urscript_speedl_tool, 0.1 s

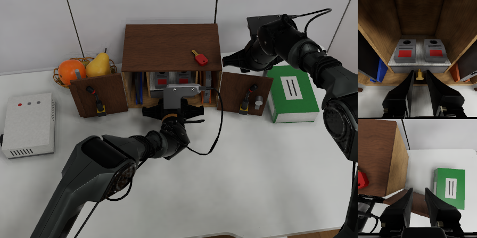R 182 710 647, -6 90 43, 99 1 13, 28. L -16 837 641, -1 43 90, 100 -1 1, 28. Camera 869, 0 83 56, 100 0 0

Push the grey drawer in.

speedl(in_tool([0.000, 0.000, 0.000, 0.00, 0.00, 0.00]), a=5) # right
rq_move(184) # right
speedl(in_tool([-0.011, -0.005, -0.076, 0.00, 0.00, 0.00]), a=5) # left
rq_move(183) # left
